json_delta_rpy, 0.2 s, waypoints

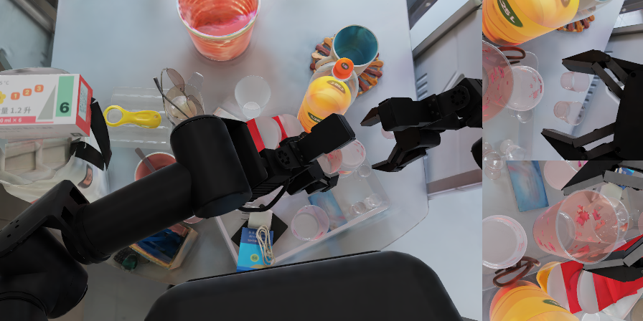R 336 -256 129, -2 50 -87, 100 3 0, 78. L 318 -152 144, 21 -62 -76, -94 -34 2, 67. Camera 159 20 898, 23 -3 -97, -14 -99 0

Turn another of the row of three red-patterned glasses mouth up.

{"right": {"position": {"x": 0.1, "y": 0.0, "z": 0.0}, "rotation": {"roll": 0.5, "pitch": 0.4, "yaw": -0.2}, "grip": 0.74}, "left": {"position": {"x": 2.2, "y": 2.1, "z": -14.0}, "rotation": {"roll": -1.8, "pitch": -0.1, "yaw": 1.4}, "grip": 0.51}}
